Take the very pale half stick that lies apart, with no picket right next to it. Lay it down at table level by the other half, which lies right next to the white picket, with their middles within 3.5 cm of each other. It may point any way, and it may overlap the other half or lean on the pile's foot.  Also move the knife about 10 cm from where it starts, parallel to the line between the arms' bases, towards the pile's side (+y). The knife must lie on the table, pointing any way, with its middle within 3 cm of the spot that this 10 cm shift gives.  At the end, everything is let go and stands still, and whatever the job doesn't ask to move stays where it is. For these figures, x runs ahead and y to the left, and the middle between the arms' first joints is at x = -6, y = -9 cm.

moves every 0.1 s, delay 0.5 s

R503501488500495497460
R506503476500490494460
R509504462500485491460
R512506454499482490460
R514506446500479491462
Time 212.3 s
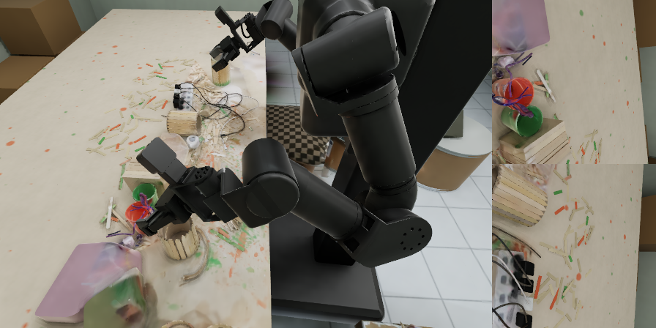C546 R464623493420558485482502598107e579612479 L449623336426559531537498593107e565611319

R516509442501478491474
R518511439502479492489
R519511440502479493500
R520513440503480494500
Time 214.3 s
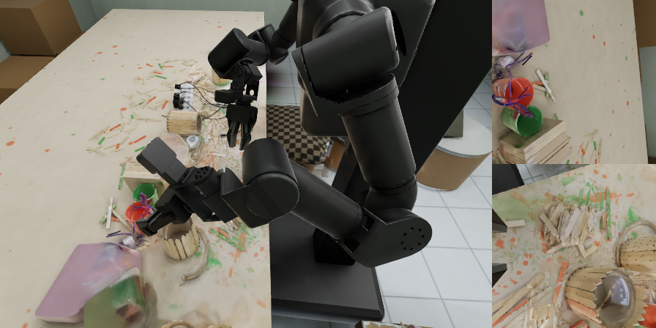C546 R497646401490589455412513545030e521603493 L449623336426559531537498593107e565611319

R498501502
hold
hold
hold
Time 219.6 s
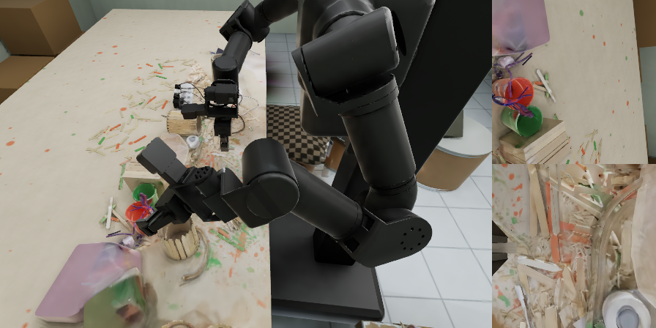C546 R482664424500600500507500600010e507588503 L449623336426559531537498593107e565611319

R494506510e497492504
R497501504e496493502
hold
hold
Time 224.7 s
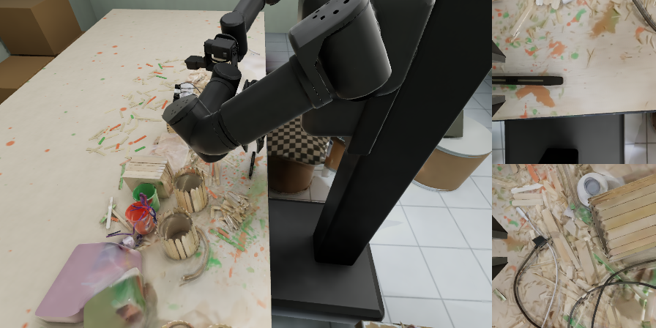C546 R482644454501600500540500592018e521563527 L507660417500600500599500488031e479590355

hold
hold
hold
L500512499
L500524498
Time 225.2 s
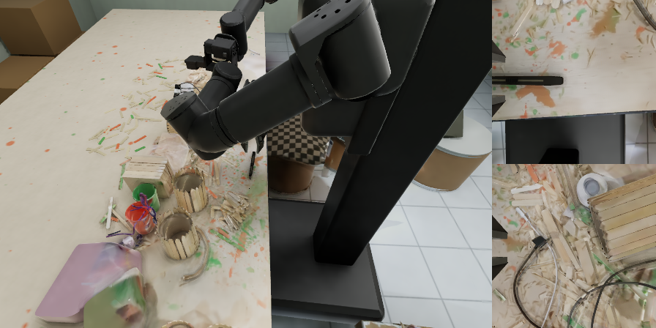C546 R482644454500600500540500592018e520562527 L507660417500600500599500488031e479589356

L502530497
L503531497e505506497
L503525498e497497499
L498519497
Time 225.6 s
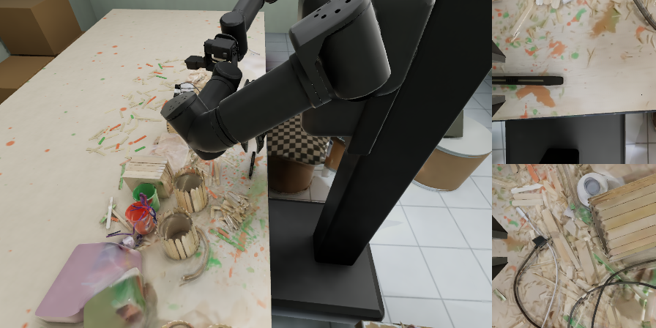C546 R482644454500600500540500592018e520562527 L506661417500600500599500487031e479589355

L499512499
L501507499e493491503
L501503500500499500469e492489503
L497500498500500501469
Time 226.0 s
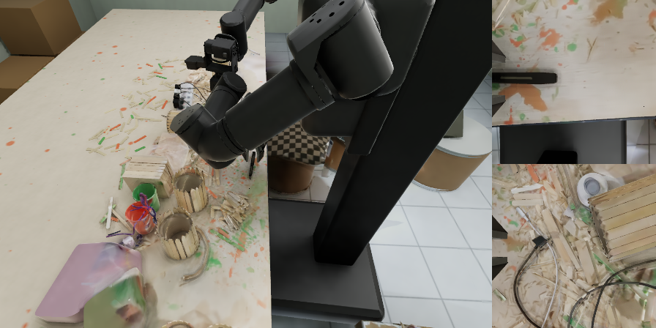C546 R482644454500600500540500592018e520562527 L507672417501600500599499488031e483594355

L499500499500500500480
L499500500500500500489
L499501500500500500489
L499500500500500500489
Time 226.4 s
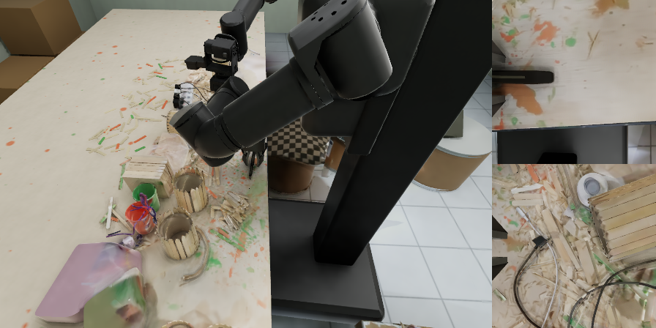C546 R482644454500600500540500592018e520562527 L507676417501600500599499488026e482593355

hold
hold
hold
hold
